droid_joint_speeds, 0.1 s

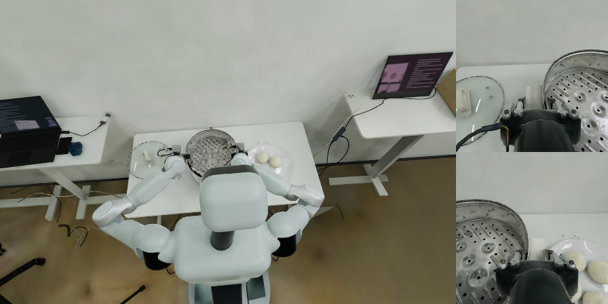R joints -22 54 -26 107 97 -29 76, 581 -140 186, 69 -6 -72, -8 -100 0, 48. L joints 15 -42 31 -105 -98 30 -57, 602 179 187, 69 -5 -72, -8 -100 0, 48. Camera -189 -23 1461, 52 -4 -86, -9 -100 -2

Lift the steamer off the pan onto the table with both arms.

[0.06, -0.02, 0.04, 0.06, 0.12, -0.06, 0.08, 0.95, -0.08, 0.03, -0.04, -0.07, -0.12, 0.06, -0.09, 0.95]
